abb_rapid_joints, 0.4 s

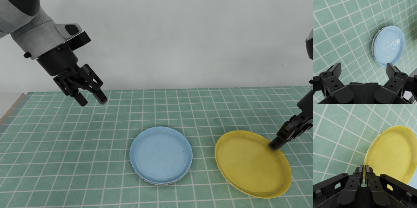R joints -6 3 -2 -156 36 138 71, 326 -282 78, -19 41 -89, -38 81 45, 4. L joints 0 0 -1 -143 -32 127 3, 413 217 159, -18 -42 -89, -38 -80 46, 85. Camera 80 45 481, 71 0 -71, -1 -100 -1
T_ROB_R: MoveAbsJ [-5.5,3.1,-1.8,-156.3,35.5,138.3,71.4], vmax, fine, tool0;
T_ROB_R: g_MoveTo 4.3;
T_ROB_L: MoveAbsJ [0.0,0.4,-0.6,-142.9,-32.2,127.3,3.0], vmax, fine, tool0;
T_ROB_L: g_MoveTo 85.0;

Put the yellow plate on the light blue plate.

T_ROB_R: MoveAbsJ [-0.7,2.2,3.0,-155.6,40.1,139.3,77.3], vmax, fine, tool0;
T_ROB_R: g_MoveTo 0.0;
